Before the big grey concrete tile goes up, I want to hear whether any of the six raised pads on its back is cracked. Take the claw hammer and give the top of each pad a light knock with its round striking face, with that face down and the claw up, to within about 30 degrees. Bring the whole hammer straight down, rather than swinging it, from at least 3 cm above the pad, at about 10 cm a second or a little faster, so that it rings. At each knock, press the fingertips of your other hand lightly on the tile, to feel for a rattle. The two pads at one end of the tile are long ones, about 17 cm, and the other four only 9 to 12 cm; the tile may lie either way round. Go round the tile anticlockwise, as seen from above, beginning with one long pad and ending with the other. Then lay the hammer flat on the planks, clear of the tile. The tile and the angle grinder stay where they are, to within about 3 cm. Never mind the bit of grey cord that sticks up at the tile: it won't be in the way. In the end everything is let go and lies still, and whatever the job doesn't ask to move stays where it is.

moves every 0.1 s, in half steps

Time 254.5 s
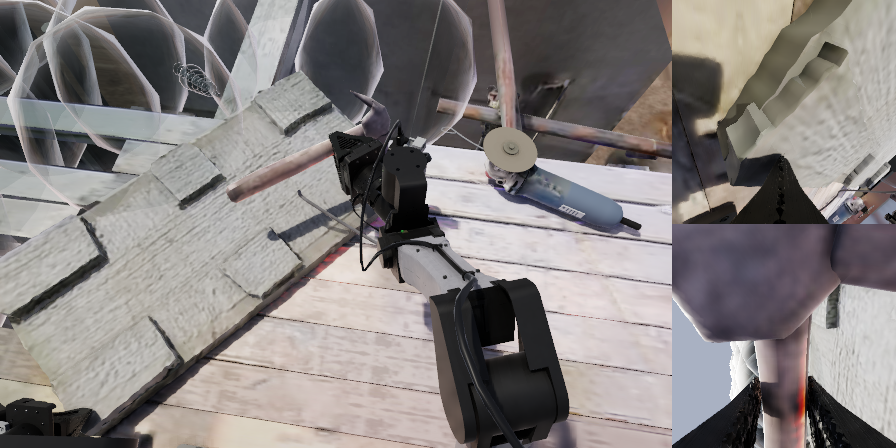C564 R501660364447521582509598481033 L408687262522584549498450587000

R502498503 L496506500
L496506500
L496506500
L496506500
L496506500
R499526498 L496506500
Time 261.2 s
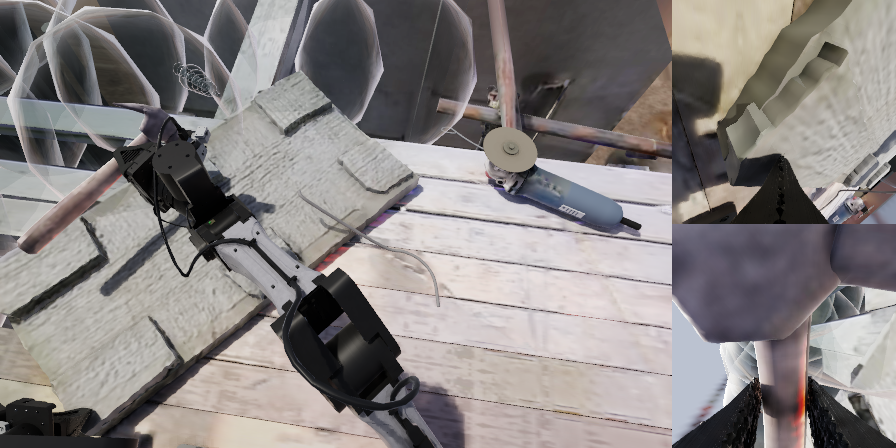C564 R415657353418519555514598488033 L408687262522584549498450587000

R499594503 L496508500
R498608501 L496508500
R499616503 L496508500
R502616499 L496508500
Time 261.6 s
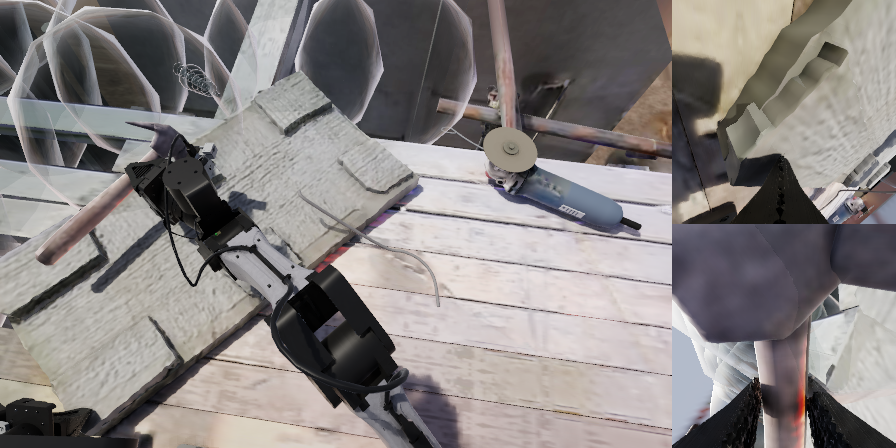C564 R416669353419521554516598486033 L408687262522584549498450587000

R499546503 L496508500
R494476506 L496508500
R483438492500498500490 L496508500
R470402478500494500490 L496508500
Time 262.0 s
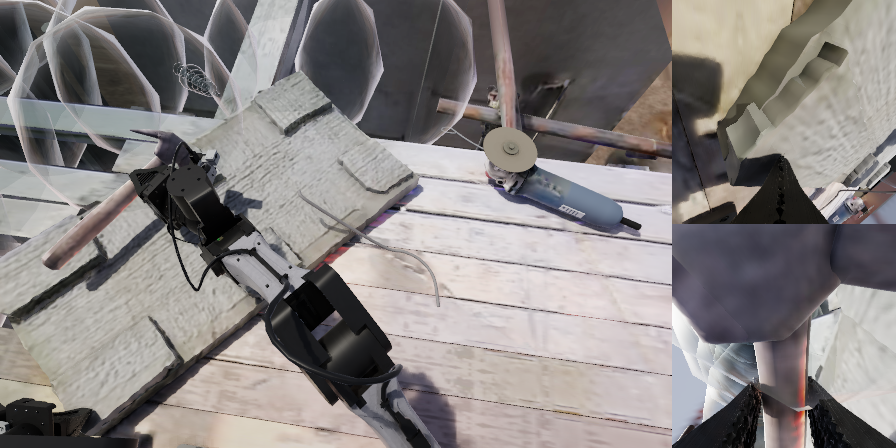C564 R415672353419522554517597486033 L408687262522584549498450587000

R447386448501490502490 L496508500
R420370415504484502490 L496508500
R392370376507476508490 L496508500
R375376351508472509490 L496508500
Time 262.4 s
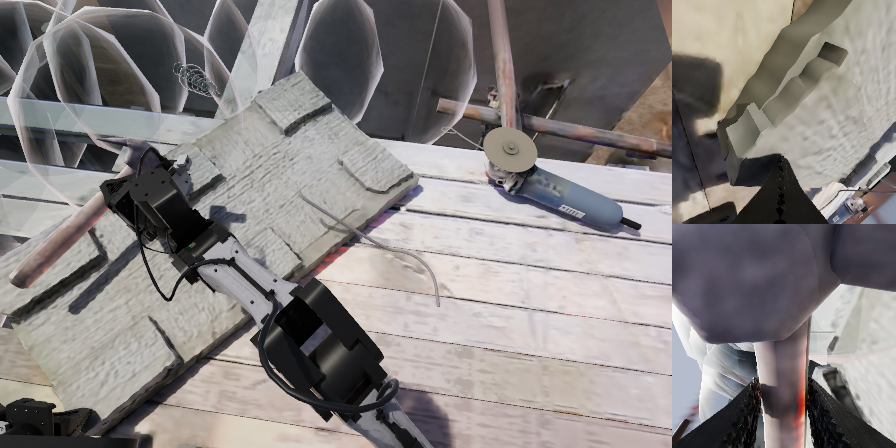C564 R404666341416526548521597484033 L408687262522584549498450587000

R374396343508470509490 L496508500
R382414347505472509490 L496508500
R403426372505478509490 L496506500
R419436394505484509490 L496508500
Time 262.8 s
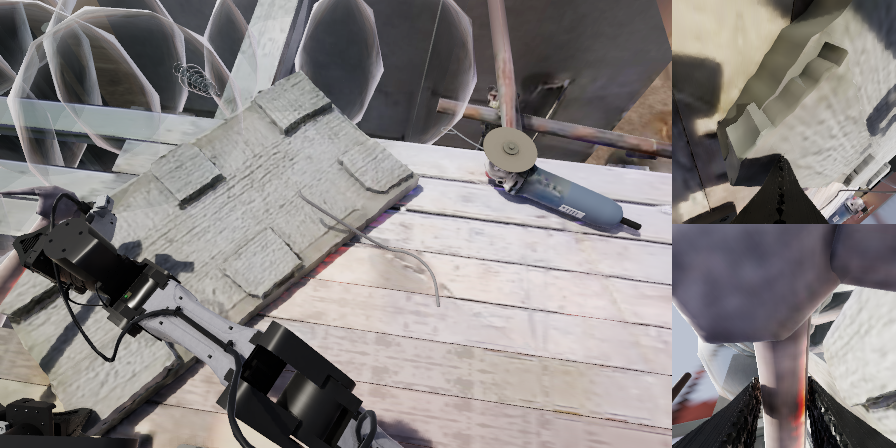C564 R383659313408523532521597490033 L408687262522584549498450587000

R442468428505490509490 L496506500
R463504459503496505490 L496506500
R482544490 L496506500
R491570508 L496506500
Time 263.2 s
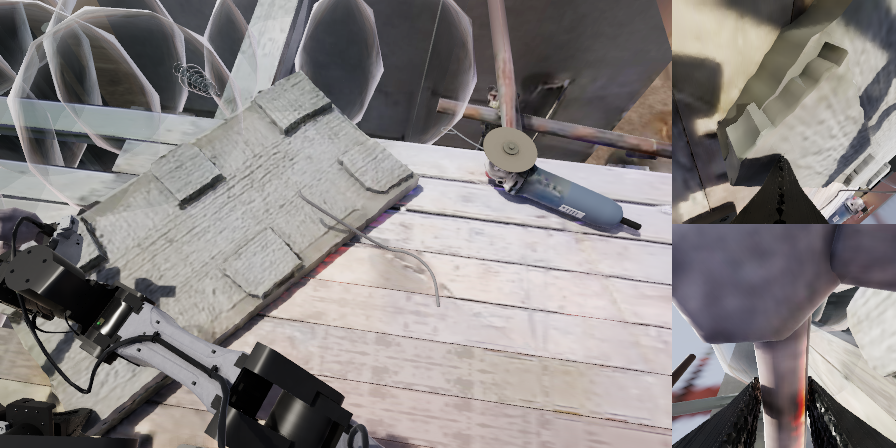C564 R377655304406520528519598492033 L408687262522584549498450587000

R494594513 L496506500
R495616510 L496506500
R498624508 L496506500
R503618505 L496506500
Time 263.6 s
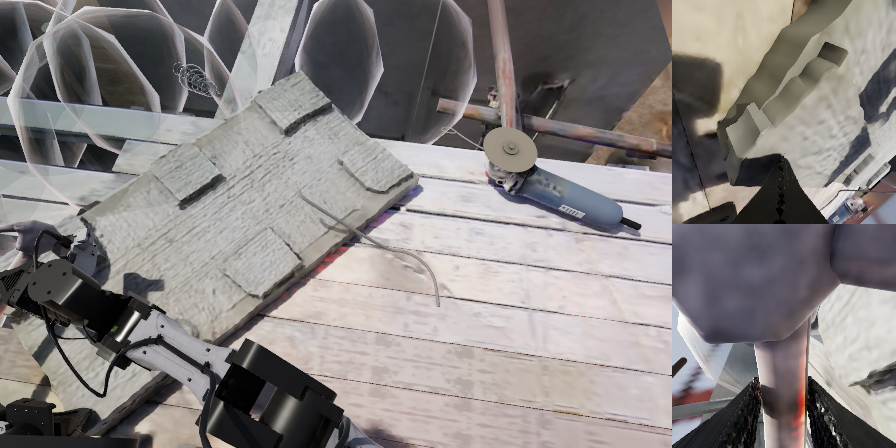C564 R377668304407521529520598492033 L408687262522584549498450587000

R499542505 L496506500
R495474508 L496506500
R495444508 L496506500
R495410508 L496506500
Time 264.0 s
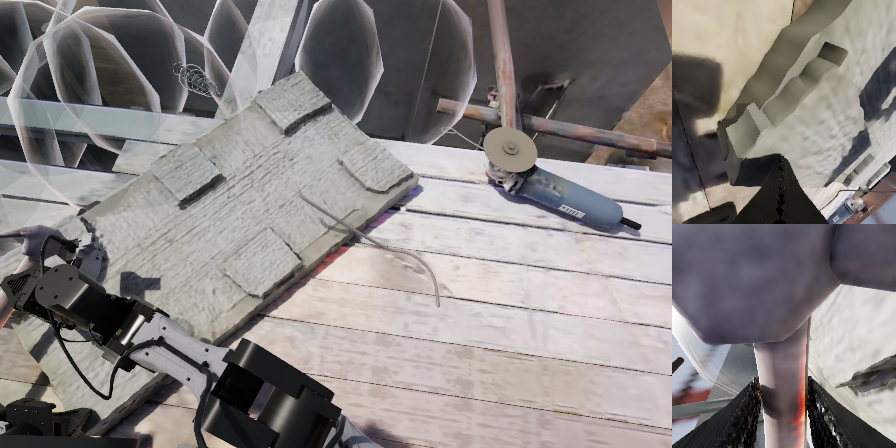C564 R377670304407522529521597491033 L408687262522584549498450587000

R495398508 L496506500
R497384507503500505490 L496506500
R499392505505500509490 L496506500
R502402503506500510490 L496506500
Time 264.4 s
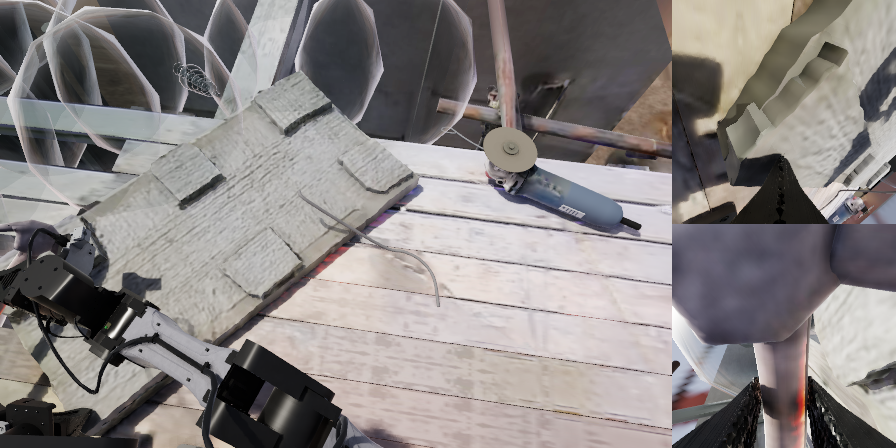C564 R376667305408526528524597490033 L408687262522584549498450587000

R502408503506500510490 L496506500
R502412503506500510490 L496506500
R502412503507500512490 L496506500
R500406504508500514490 L496506500
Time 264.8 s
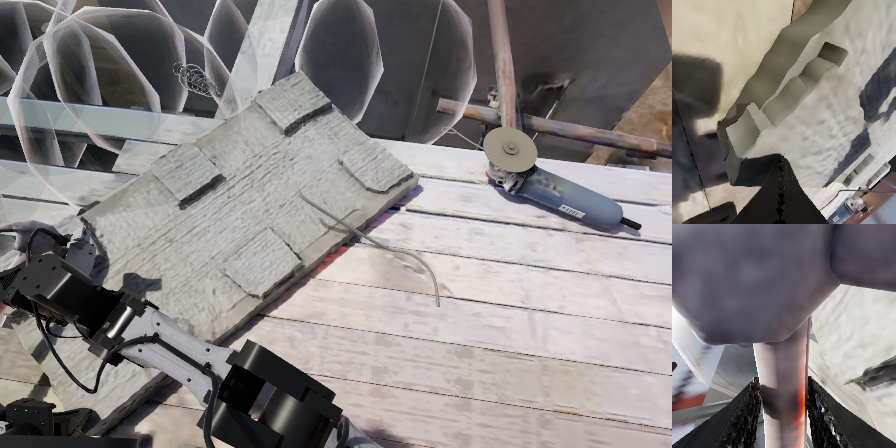C564 R377666304408527528525596489033 L408687262522584549498450587000

R500408504508500514490 L496506500
R500422504507500512490 L496506500
R500454504505500509490 L496506500
R500494504 L496506500
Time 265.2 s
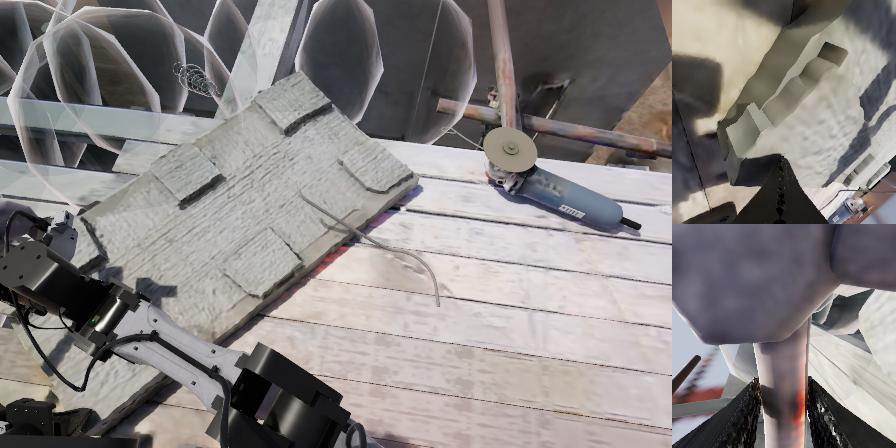C564 R377652305406519529517598493033 L408687262522584549498450587000

R500530504 L496506500
R499546503496500493490 L496506500
R498544501496500493490 L496506500
R497544499496500493490 L496506500
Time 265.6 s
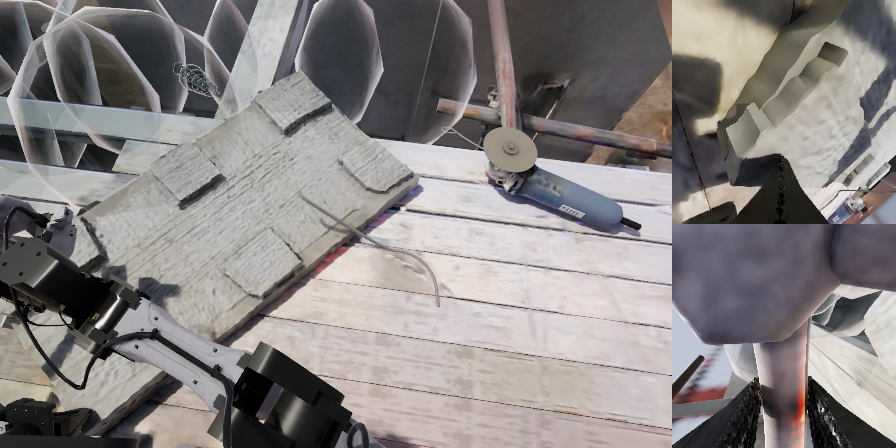C564 R377650305406517530516598493033 L408687262522584549498450587000

R497544499496500493490 L496506500
R511540522497504495490 L496502500
R523536545497506495490 L497498499
R552530590496514493490 L496488500
R577518626497518495490 L497478499
R601512647496522493490 L497464499
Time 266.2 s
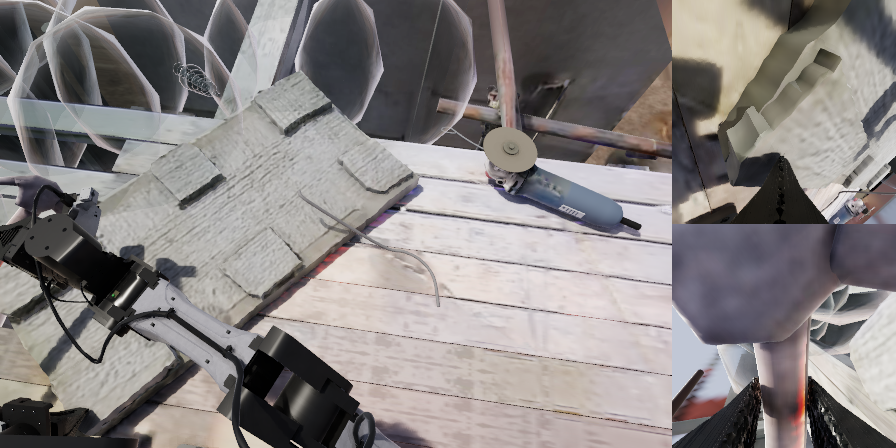C564 R385652319409519537517598491033 L406686262521585549499450587000

R612506645495522491490 L504454500
R618498625492520491490 L512444500500500496514
R618484602491514489490 L516438500500500496510
R625476552480508479490 L521436499500500496527
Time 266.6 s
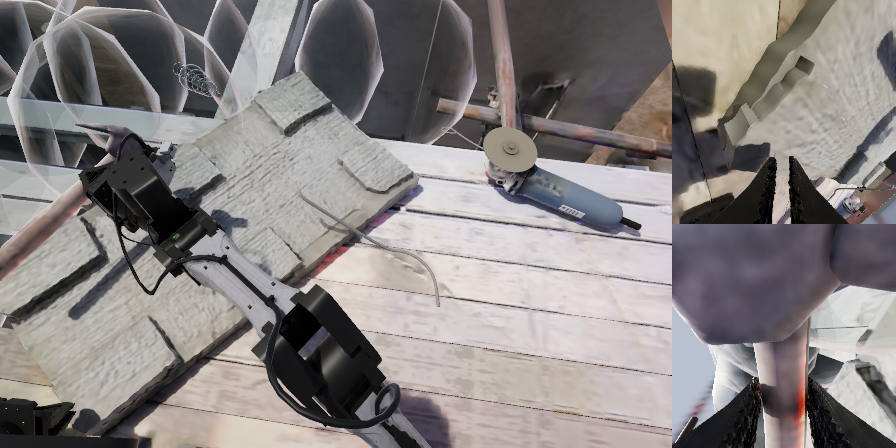C564 R406659346418527551521596482033 L404680262520585549499450587016

R631464516472502473490 L522436498500500496518
R642454465464498468490 L523444500500500496532
R647454430461494467490 L523450500501500497523
R656474410459498467490 L523458500501500497534
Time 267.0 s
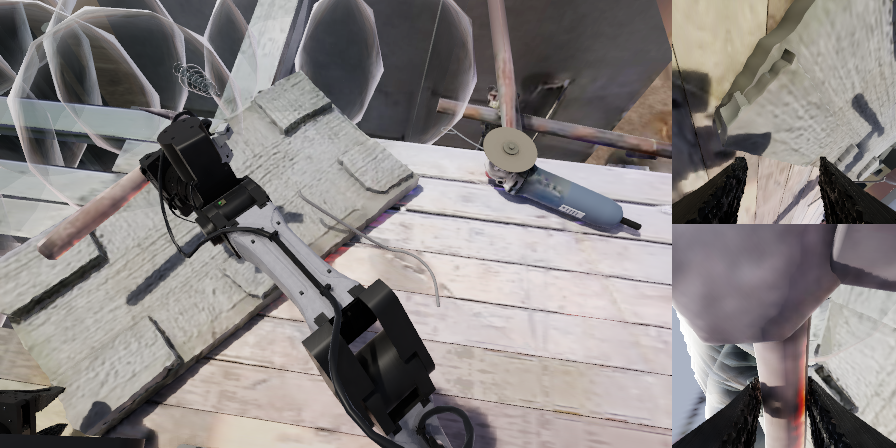C564 R431654347427547550532588465033 L404674262521585549499450587057

R659500403458500465490 L522462498501500497523
R659530396453504458490 L518468499501500497531
R661554388447508451490 L518472499502500499520
R658566376443508445490 L516476500500500500510
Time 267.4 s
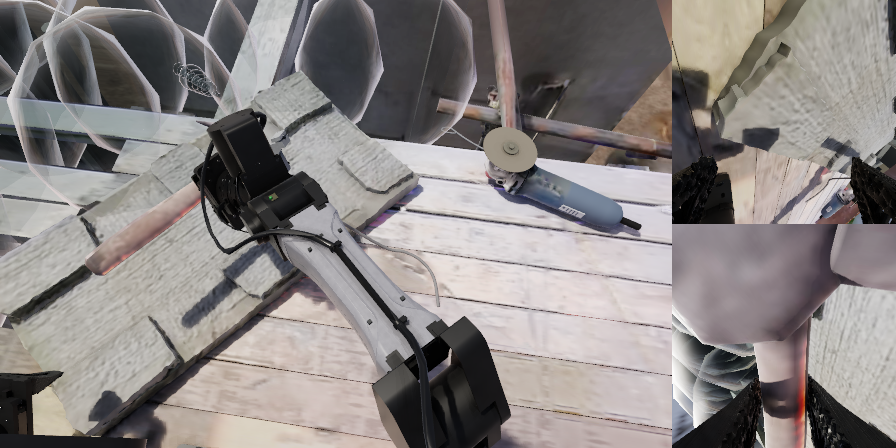C564 R452652339437562546540577451033 L405673262522585549499450587093

R662570362442508444490 L516478500
R665574355443508448490 L514478501
R671580354444508454490 L514480501
R669590355446510461490 L512482500
